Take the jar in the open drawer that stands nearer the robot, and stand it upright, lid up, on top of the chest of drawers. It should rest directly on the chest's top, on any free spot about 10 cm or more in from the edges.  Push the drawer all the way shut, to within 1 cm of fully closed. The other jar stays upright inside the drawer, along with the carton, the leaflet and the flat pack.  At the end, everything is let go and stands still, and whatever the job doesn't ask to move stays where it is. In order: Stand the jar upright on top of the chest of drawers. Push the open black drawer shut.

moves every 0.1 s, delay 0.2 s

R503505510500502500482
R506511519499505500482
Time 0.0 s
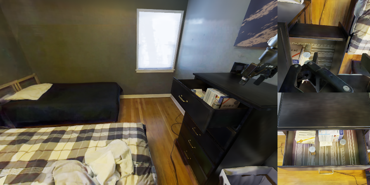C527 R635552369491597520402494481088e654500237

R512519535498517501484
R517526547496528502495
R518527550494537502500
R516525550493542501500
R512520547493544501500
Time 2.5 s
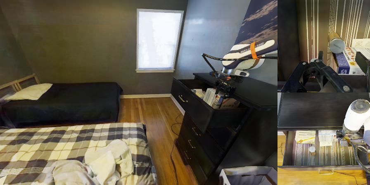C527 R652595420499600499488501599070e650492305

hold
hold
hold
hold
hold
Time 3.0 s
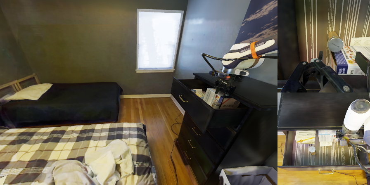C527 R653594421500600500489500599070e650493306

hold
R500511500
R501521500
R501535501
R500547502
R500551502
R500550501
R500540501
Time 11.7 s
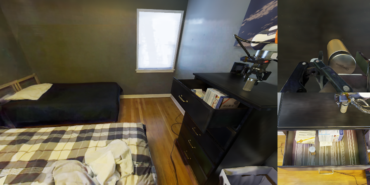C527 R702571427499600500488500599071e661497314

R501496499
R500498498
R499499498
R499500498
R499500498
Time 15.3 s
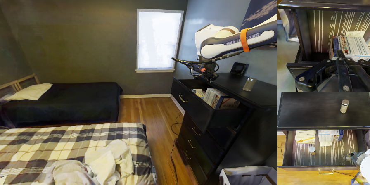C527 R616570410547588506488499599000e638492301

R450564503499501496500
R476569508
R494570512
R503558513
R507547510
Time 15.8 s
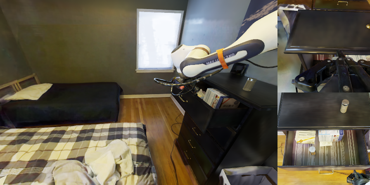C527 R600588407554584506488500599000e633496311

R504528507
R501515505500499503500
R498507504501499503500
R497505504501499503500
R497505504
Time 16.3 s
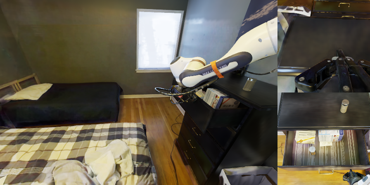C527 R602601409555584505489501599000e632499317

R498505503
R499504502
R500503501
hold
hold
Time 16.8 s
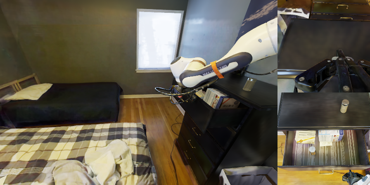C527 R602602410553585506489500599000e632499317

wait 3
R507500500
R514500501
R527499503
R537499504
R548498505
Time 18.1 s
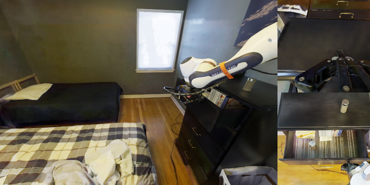C527 R620603413551586506489499599000e638496312

R572497506499499497500
R571497506499498497500
R569497506499498497500
R569497506500498497500
R565497506500499497500
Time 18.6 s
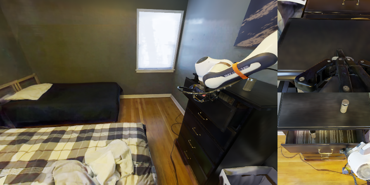C527 R644603415551586506490500599000e643494309

R561497505
R553497504
R546497504499499497500
R537497503499499497500
R530497502499499498500
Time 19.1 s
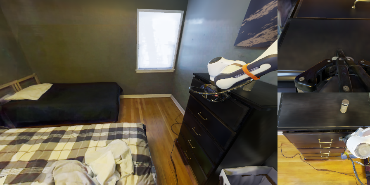C527 R663603417551586506490499599000e646493307

R522497501
R518496500499499497500
R518496500499499497500
R518497500499499497500
R518496500499499497500
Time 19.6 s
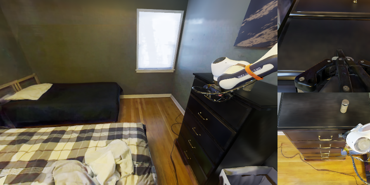C527 R666603418551586507489499599000e647493307

R518496500499499497500
R518496500499499497500
R518497500499499497500
R507496499499499497500
R496495497499500497500
R473489495499500497540
R451484492499500497540
R440474490499500497540
R438465490499501498540
R453466493499502499540
R467470496499503499540
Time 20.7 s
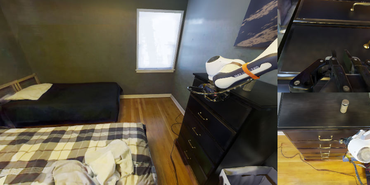C527 R651599416552585508486499599032e644492305

R483482498499503500540
R492491500499503500537
R497497500498503500527
R497498500498503499517
R497498500498503500507
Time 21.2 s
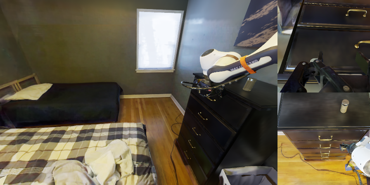C527 R644592415552585509486499599080e642491302

R497498500498503500500
R496499501
R496500502
R496502503
R498502502
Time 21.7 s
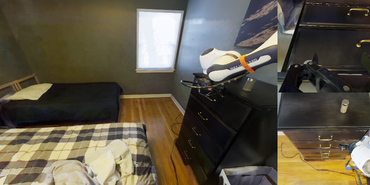C527 R644591414552585506488500599088e642492302

R499502501
hold
hold
hold
hold
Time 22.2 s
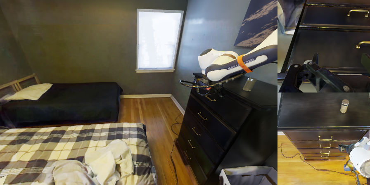C527 R643591415552585506489500599088e642492304

hold
hold
hold
hold
hold
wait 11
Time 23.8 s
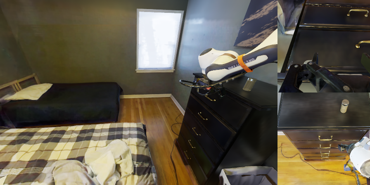C527 R643591415552585506489500599088e642492304

hold
hold
hold
hold
hold
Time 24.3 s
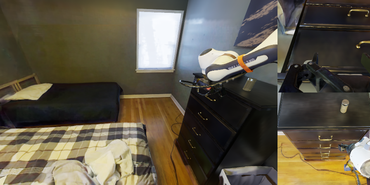C527 R643591415552585505489501599088e642492304

hold
hold
hold
hold
hold
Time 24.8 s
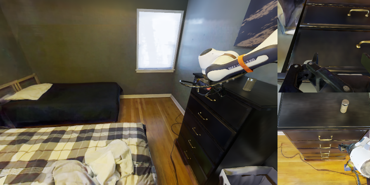C527 R643591414553585505489501599088e642492303

done
